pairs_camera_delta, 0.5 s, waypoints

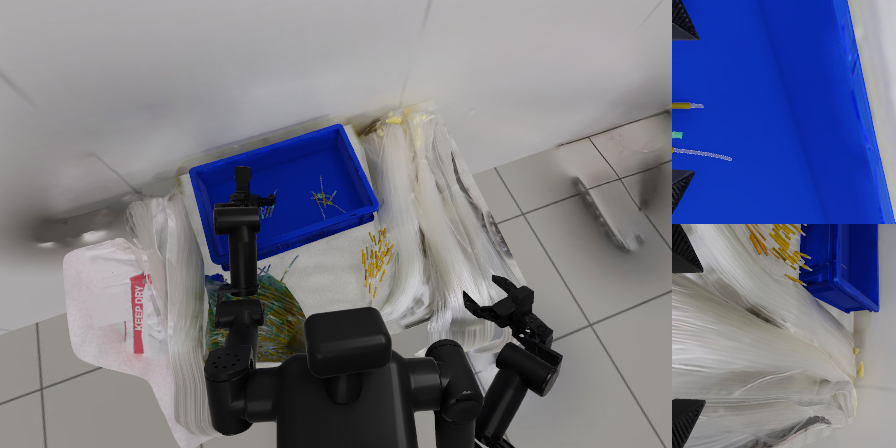R 426 180 1172, -39 -47 79, 89 -40 20, 103. L -287 -102 1387, 2 -25 97, 100 5 -1, 103. Camera 1297, 1 -38 -92

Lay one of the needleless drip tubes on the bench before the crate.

L: position x=+1 y=+1 z=+6 rotation rx=-0.2 ry=-0.1 rz=+0.1 grip=-46
